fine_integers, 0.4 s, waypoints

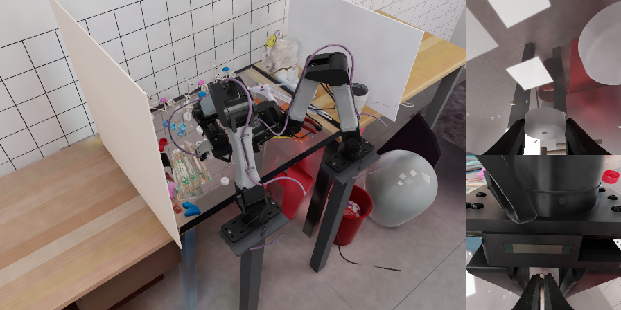R 272 103 60, 37 83 -42, 91 -41 0, 3. L 280 119 18, -16 -30 -94, 91 -42 -1, 29. Camera -520 706 1072, 55 -42 -73, -61 -79 0
27166,10339,5999,-18870,-12262,-12027,256,27965,11872,1822,24709,15789,-4473,2886

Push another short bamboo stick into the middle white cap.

27520,10797,5844,-19110,-12049,-12005,0,27976,11877,1856,24745,15653,-4487,2333
